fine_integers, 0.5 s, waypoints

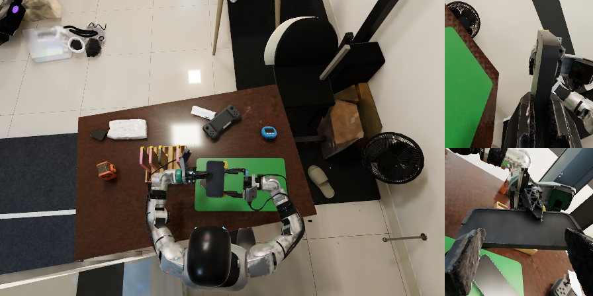R 275 -39 226, 7 100 -7, 85 -2 52, 76. L 310 32 213, 3 -99 11, -52 8 85, 10. Camera 73 -29 1151, 35 1 -94, 0 -100 -1
27535,-3881,22585,-10016,-16489,-15988,7595,30967,3181,21325,14303,-3764,4665,1032

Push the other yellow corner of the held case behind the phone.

30592,-4320,21357,-10114,-16272,-16058,7716,30985,3166,21266,14324,-3780,4663,0
